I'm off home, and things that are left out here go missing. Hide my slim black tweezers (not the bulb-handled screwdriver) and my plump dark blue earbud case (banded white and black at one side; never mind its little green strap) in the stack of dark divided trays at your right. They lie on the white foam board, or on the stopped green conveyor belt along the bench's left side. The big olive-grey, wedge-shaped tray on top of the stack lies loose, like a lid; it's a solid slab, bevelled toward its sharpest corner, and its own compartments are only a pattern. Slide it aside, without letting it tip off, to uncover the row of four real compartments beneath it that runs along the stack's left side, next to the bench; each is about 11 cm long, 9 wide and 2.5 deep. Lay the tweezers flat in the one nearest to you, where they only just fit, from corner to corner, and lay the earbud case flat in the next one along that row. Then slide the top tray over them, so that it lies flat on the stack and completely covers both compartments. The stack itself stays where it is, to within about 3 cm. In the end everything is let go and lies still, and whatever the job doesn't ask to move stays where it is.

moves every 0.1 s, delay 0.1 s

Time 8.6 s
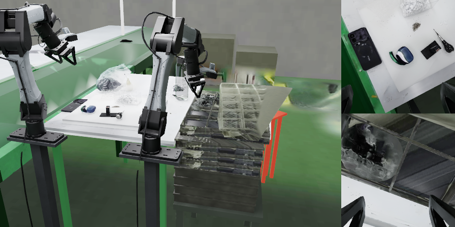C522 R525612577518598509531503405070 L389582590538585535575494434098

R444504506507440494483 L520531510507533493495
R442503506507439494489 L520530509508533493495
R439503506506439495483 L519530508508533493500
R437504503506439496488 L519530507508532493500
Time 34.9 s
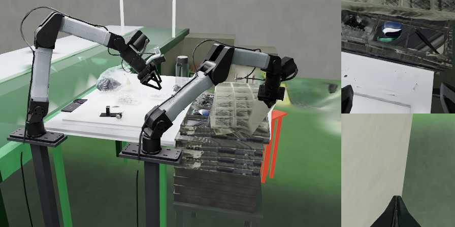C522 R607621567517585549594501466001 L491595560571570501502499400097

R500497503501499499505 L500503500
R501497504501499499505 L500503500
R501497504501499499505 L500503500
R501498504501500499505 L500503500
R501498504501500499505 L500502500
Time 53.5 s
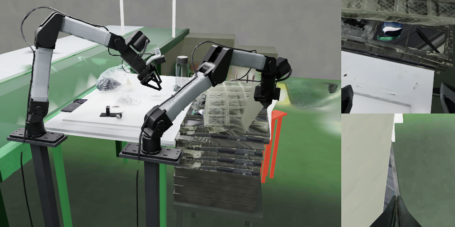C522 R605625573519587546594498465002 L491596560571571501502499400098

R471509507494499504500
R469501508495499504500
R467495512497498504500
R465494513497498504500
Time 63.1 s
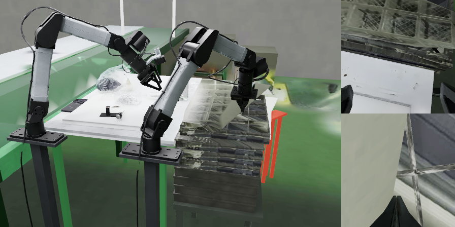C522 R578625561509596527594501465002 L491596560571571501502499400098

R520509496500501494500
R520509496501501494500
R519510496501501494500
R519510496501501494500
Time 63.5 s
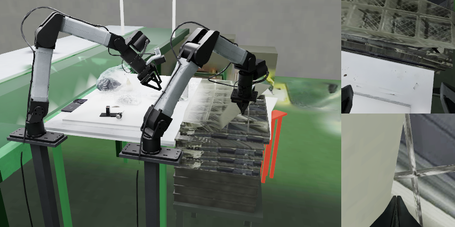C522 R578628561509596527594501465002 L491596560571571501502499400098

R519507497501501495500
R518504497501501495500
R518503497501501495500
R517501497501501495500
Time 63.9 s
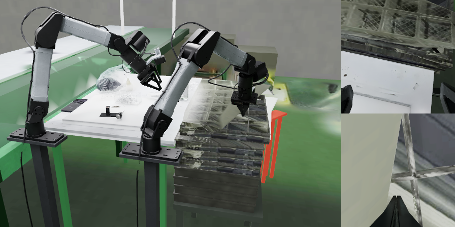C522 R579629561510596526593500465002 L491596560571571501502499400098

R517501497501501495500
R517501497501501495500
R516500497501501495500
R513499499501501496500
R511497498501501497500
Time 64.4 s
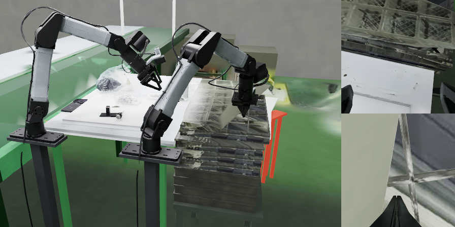C522 R580630561511596527594499465002 L491596560571571501502499400098

R507497499
R504497500
R503496501
R503497501
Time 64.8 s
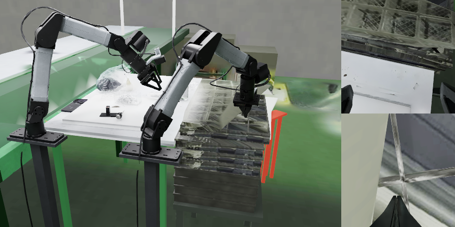C522 R582631560512595527594498465002 L491596560571571501502499400098

R503497501
R503497501
R503497501
R502498501
R502499501
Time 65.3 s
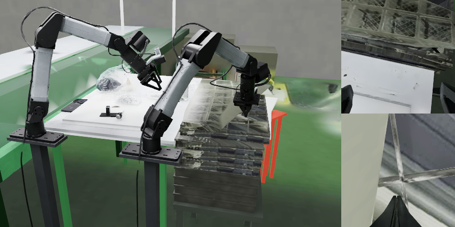C522 R582630561512595527594498465002 L491596560571571501502499400098

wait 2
R497499502
R492499502
R488499502
R485499501501500500500
R486496500
R484494501
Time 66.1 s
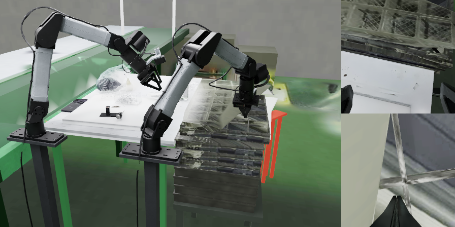C522 R582631561514595527594497465002 L491596560571571501502499400098

R481493501501500502500
R479493501
R477493501502500503500
R477493501502500504500
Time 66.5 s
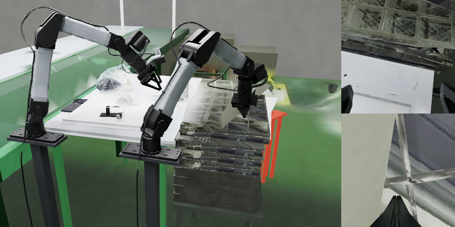C522 R580631561515595528593496465002 L491596560571571501502499400098

R476493501502499504500
R477493502501499504500
R477493502501498505500
R478493502501498505500
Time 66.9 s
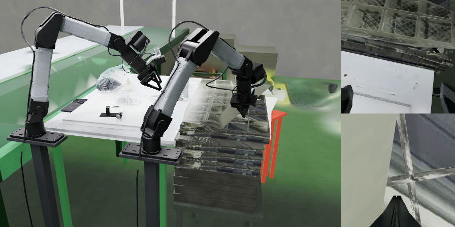C522 R580631561517594529593495463002 L491596560571571501502499400098

R477493502501498505500
R477493502501498505500
R477494502501498505500
R479494503501498505500
R483497503501498505500
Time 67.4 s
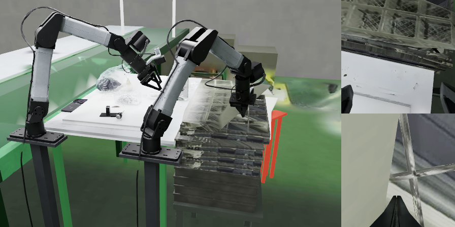C522 R579630561517594529593494463002 L491596560571571501502499400098

R486501503500498505500
R491503502501499504500
R494503501501499503500
R495504501
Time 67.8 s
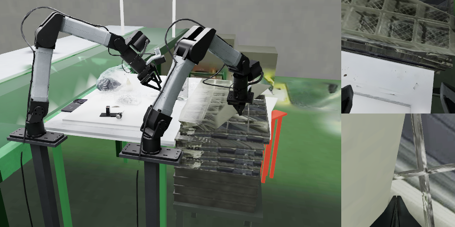C522 R576629561515594529593497464002 L491596560571571501502499400098

R497503500
R498503500
R499503500
R499503500
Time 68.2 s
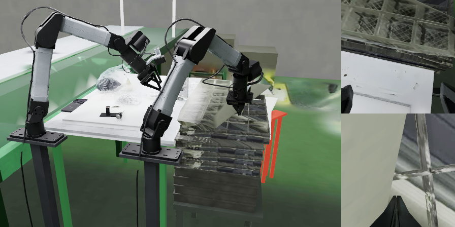C522 R575629562514594530593498464002 L491596560571571501502499400098

R500503499
R500503499
R500503499
R500503499
R500502499
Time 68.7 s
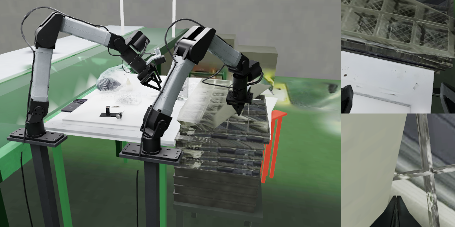C522 R575629562513594531593499465002 L491596560571571501502499400098

R501502499
R501502499
R501502499
R501502499
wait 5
R505495498
R510489496
R512476494
R515465492
R517453489502501497511
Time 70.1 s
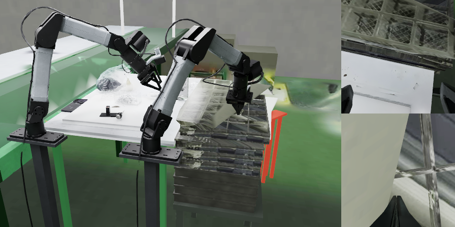C522 R573626562509595529594501466002 L491596560571571501502499400098

R519446485503502496511
R518437477505505494540
R518426470507507492540
R517424470508507490540
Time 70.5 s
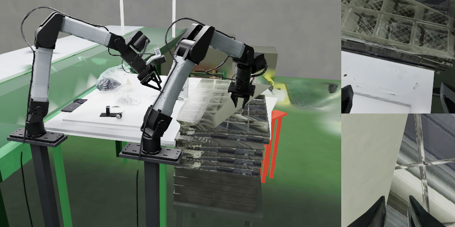C522 R574618559506595530594505466038 L491596560571571501502499400098

R517425475508506489540
R516445484506504490539
R514464489504503492522
R513476491502502493506
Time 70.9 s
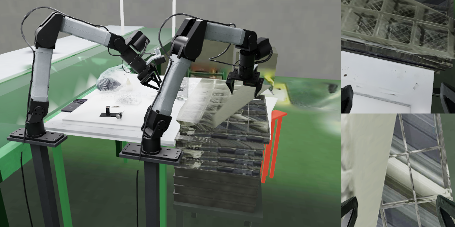C522 R575603553510593535592505462095 L491596560571571501502499400098

R514478492502503492500
R516478494502503491500
R518477494502503491500
R516478496502502491500
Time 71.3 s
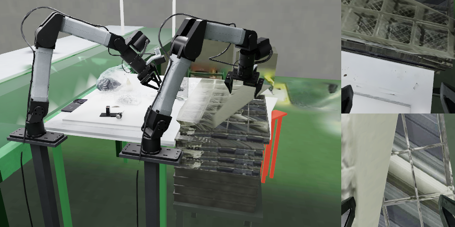C522 R574603552508593535592506462098 L491596560571571501502499400098

R514480496502502492500
R508489496501501494500
R505497498500501497500
R503502500
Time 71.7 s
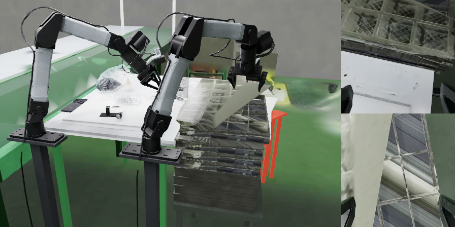C522 R578596552516591538592500461098 L491596560571571501502499400098

R501505500
R500505500
R500505500
R500505500
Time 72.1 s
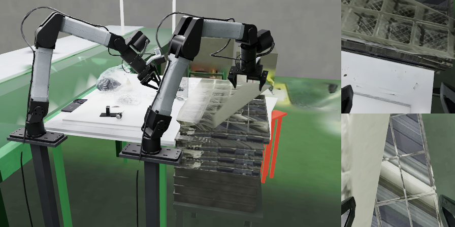C522 R578596551517591537592499460098 L491596560571571501502499400098

R499505500
R499505500
R499505500
R499505500
R499505500
R499505500
R499504500
R499504500
R499503500
R500503500
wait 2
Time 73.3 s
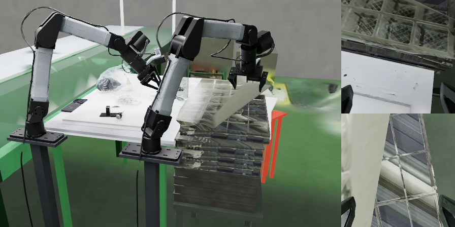C522 R578597551516592537592499460098 L491596560571571501502499400098

hold
hold
hold
hold
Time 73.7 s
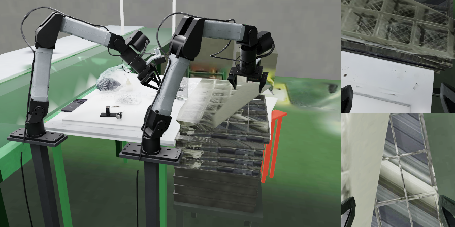C522 R578597551516592537592500460098 L491596560571571501502499400098

done
